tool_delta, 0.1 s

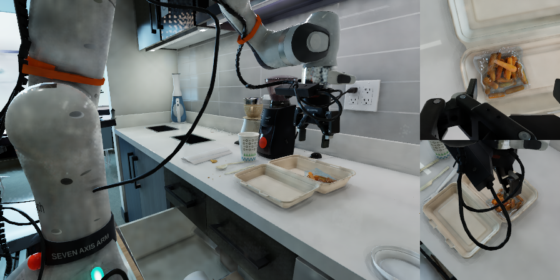R 298 177 655, 0 100 0, -33 0 94, 87. Camera 314, -1 23 97, 100 3 0

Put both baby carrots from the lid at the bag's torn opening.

R501499505500500501499
